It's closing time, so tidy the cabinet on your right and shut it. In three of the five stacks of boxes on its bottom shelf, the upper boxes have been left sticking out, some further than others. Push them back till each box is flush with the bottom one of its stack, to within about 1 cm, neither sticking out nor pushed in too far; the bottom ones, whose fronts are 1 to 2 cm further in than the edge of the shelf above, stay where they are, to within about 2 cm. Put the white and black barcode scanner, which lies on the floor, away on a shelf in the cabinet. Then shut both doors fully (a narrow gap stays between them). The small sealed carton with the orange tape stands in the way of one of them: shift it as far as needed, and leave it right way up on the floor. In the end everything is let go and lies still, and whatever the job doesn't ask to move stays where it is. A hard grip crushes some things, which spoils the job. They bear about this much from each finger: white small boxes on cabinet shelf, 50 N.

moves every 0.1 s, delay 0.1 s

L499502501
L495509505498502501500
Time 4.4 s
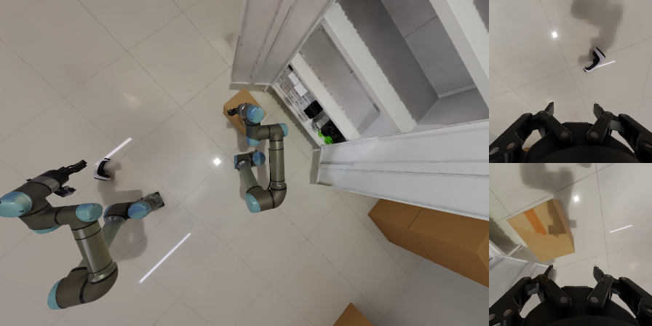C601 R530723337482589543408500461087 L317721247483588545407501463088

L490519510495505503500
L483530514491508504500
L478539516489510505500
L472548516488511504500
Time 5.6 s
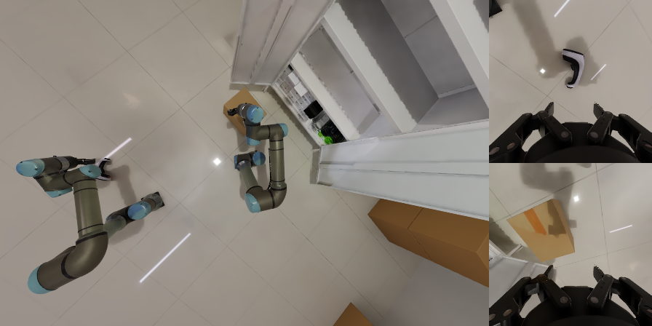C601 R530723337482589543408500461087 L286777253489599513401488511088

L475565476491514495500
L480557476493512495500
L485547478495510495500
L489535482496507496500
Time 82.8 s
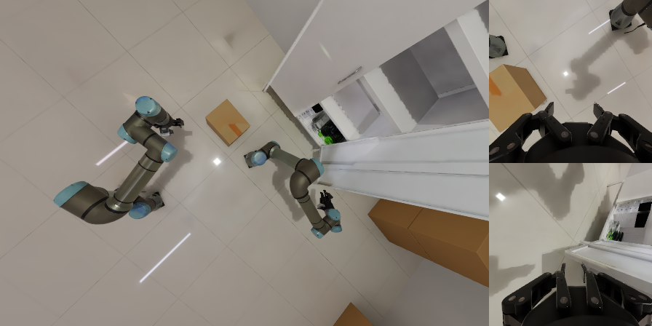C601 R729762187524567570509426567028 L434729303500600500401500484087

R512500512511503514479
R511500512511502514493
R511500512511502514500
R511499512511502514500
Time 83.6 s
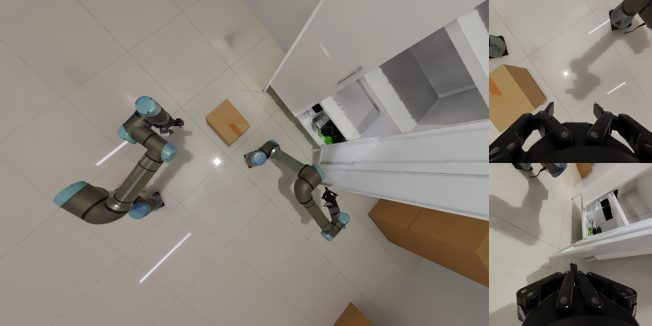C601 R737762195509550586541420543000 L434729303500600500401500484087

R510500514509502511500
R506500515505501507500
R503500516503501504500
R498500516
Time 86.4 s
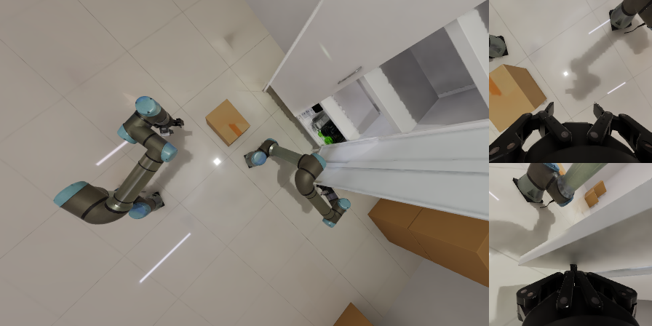C601 R714762223480552583533424556000 L434729303500600500401500484087

R489499512499498499500
R490499512499498498500
R490499513
R491499514498499498500
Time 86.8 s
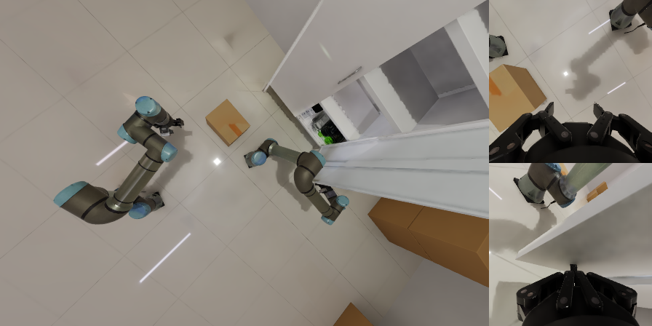C601 R711762227479553582530423557000 L434729303500600500401500484087

R491499514
R491499515498500497500
R492499515499501497500
R492499515499501497500
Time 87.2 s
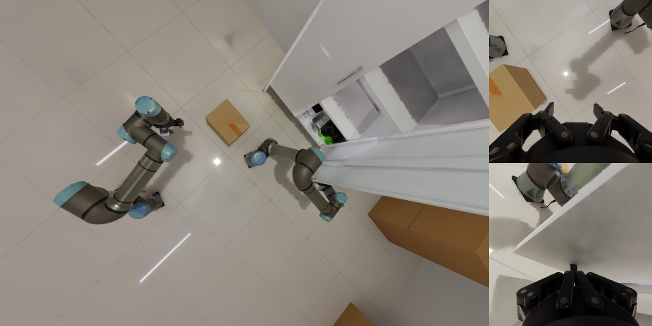C601 R707762232480555581528424558000 L434729303500600500401500484087

R493499515499501498500
R492499515499501498500
R493499514499501497500
R493499514499502497500
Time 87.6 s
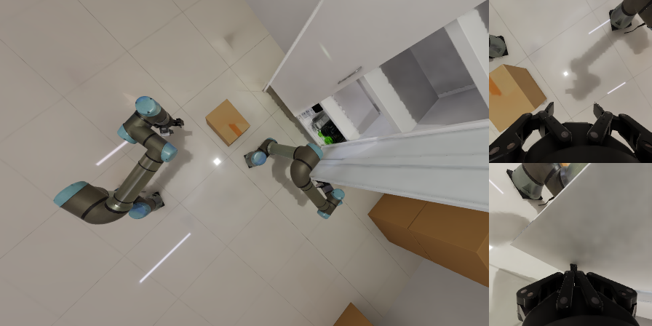C601 R704762237483556581526424559000 L434729303500600500401500484087

R494499515499502497500
R493499516499502497500
R494499516499502497500
R493499516499502497500
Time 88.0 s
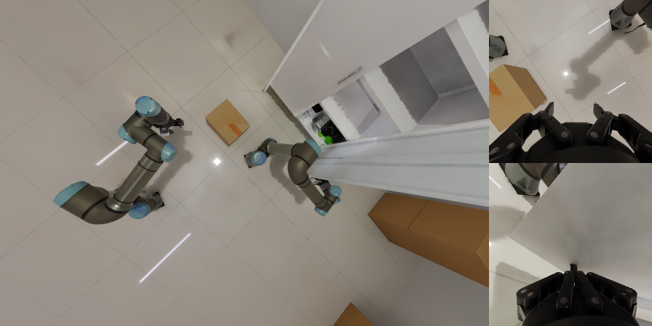C601 R702762243487558581525423559000 L434729303500600500401500484087

R494499516499502497500
R493499515499502496500
R494499514499502497500
R494499515499502497500
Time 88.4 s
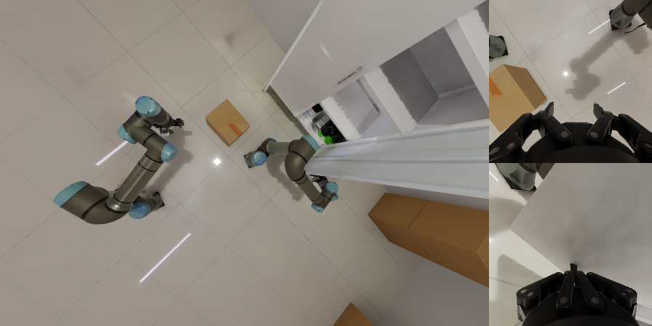C601 R699762248491559580523423559000 L434729303500600500401500484087

R495499515498502496500
R494499516498501495500
R494499515498501496500
R494499516499501496500
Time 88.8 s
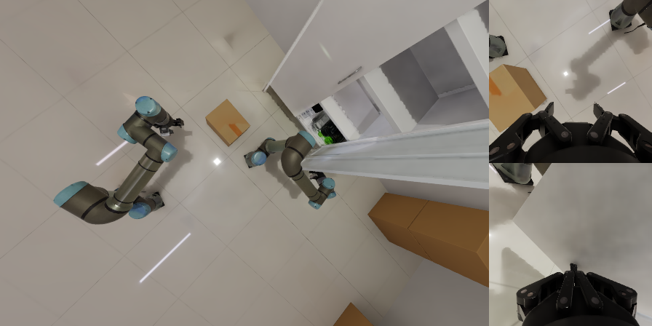C601 R697762253496561579521423560000 L434729303500600500401500484087

R495499515499502496500
R495500516499502495500
R496500515498502495500
R496499517498502495500
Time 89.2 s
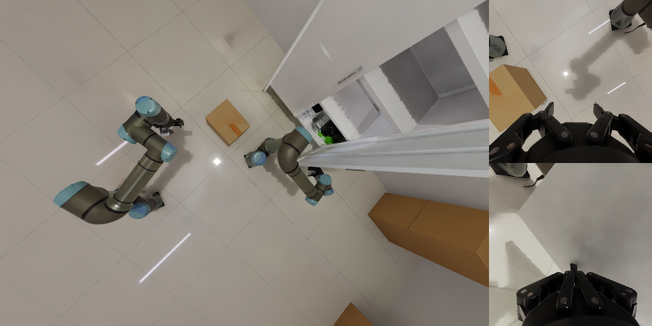C601 R695762259501562579518423561000 L434729303500600500401500484087

R496499516498502495500
R496499517498502495500
R496500516498502495500
R497499516498501495500
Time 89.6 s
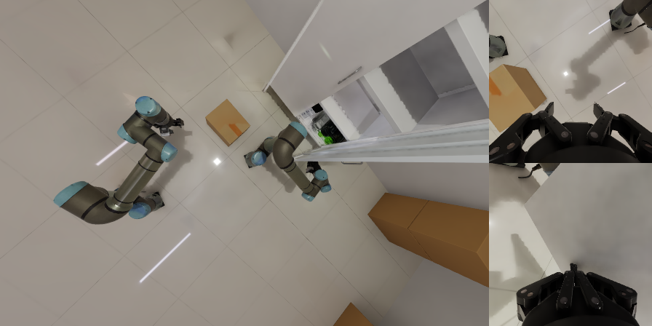C601 R694762264507564577515423562000 L434729303500600500401500484087

R497500516497501494500
R498499516497501494500
R497500517497502494500
R498499516498502494500
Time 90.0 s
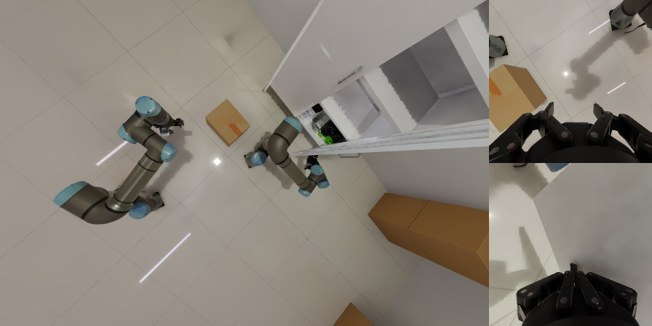C601 R693762270513565575510424565000 L434729303500600500401500484087

R497499517498502494500
R498499516498501495500
R498500517497501495500
R499500516497501495500
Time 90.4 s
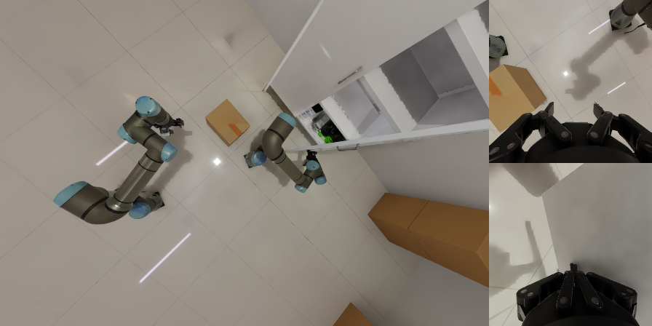C601 R692762276519566572506426566000 L434729303500600500401500484087

R498499517498501494500
R498499517498501494500
R498499517498500494500
R499500516497500495500
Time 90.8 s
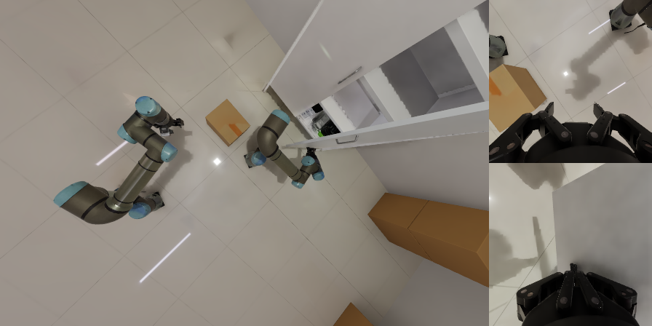C601 R691762282525567570502427569000 L434729303500600500401500484087

R499500516497500495500
R499500517497501495500
R499499517498501494500
R500499517498500494500
